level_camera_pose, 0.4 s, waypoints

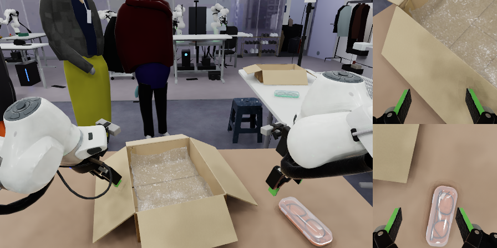R 265 444 552, -9 96 27, 89 -5 46, 85. L -240 449 606, 18 85 50, 86 10 -49, 85. Camera 554, 0 41 91, 100 1 0
R566611388491596527589495546085 L440612401518585550586510451085

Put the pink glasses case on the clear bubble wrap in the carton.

R580618381500600500594500533085
